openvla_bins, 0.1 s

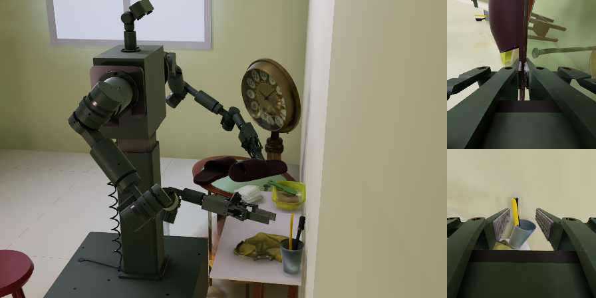R 141 216 1570, 89 21 -41, -43 5 -90, 48. L 173 61 2229, 36 71 -61, -22 70 68, 4. Camera 908, 0 -94 -34

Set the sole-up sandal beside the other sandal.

128 128 128 128 128 128 149 128 128 128 128 128 128 0
